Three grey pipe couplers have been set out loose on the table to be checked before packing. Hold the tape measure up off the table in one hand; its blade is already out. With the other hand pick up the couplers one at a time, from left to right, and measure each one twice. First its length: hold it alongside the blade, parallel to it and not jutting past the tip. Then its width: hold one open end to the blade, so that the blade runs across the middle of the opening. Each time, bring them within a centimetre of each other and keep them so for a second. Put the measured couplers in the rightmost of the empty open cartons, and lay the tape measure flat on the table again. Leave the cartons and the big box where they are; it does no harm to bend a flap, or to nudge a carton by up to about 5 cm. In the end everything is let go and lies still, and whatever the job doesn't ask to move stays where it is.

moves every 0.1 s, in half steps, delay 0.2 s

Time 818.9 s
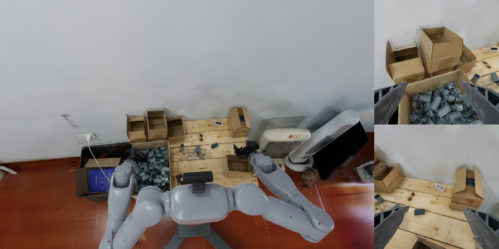C562 R577801378474557578595500532078e624736261 L429802367516558580598501480079e420770238

hold
hold
L498504498
L498504498
hold
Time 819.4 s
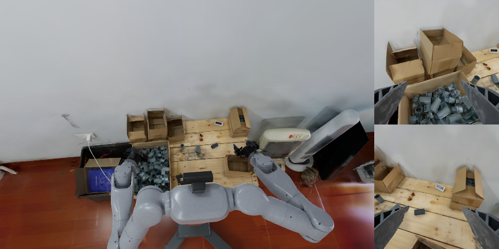C562 R577801378474557578595500532078e624736261 L429801368516557580598501480079e425775239

hold
hold
hold
hold
hold
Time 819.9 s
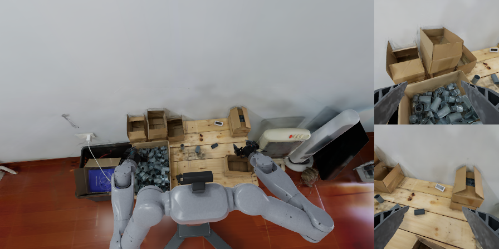C562 R577801378474557578595500532078e624736261 L429802368516557580598501480079e427777239

L504502500498496498500
L508504501494492497500
L522504504491484493500
L530504505489478491500
L540502506487476489500e502516524
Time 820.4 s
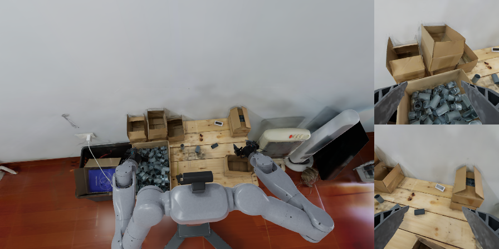C562 R577801378474557578595500532078e624736261 L429804367511562578599498487079e428779241

L541502508485472487500e459494526
L542510502481472490500
L544514500477470490500e467510553
L548514500477470488500e496530568
L550512501475468486500e529548577
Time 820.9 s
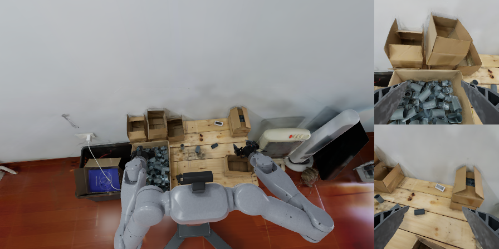C562 R577801378474557578595500532078e624736261 L437806368501570571598487512079e429784249

L552510503477466486500e546552585
L554508505479466484500e542544586
L552510505479470484500e415472597
L544508506481474486500
R488506503496500498474 L518512498478474498500e300334642
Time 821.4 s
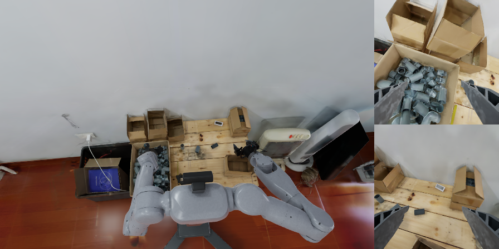C562 R577801378474557578595500532078e625736262 L450809368495583555587477543079e427785268

R473512506490498497474 L511516493478470500500e362336644
R447518509484494495485 L499514494480470500500e425372616
R434524514483494490500 L498508500484474501500e468414585
R430522514483492492500 L506504505490482497500
R428524514481492492500 L510506501490484497500
